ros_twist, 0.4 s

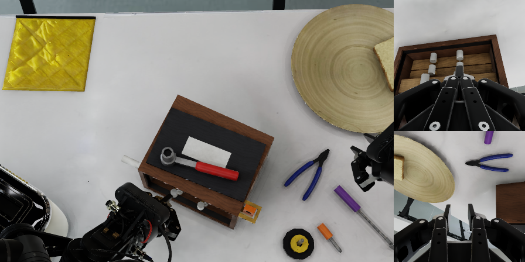R 411 -296 191, 53 23 -82, -63 75 -20, 29. L 348 54 85, 51 -39 -77, 61 79 1, 0. Camera 101 5 1175, 33 -1 -94, -3 -100 0

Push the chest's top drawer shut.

right_twist: {linear: {x: 0.000, y: 0.000, z: 0.000}, angular: {x: 0.00, y: 0.00, z: 0.00}}
right_gripper: {position: 0.030}
left_twist: {linear: {x: 0.026, y: -0.014, z: 0.000}, angular: {x: 0.00, y: 0.00, z: 0.00}}
left_gripper: {position: 0.000}
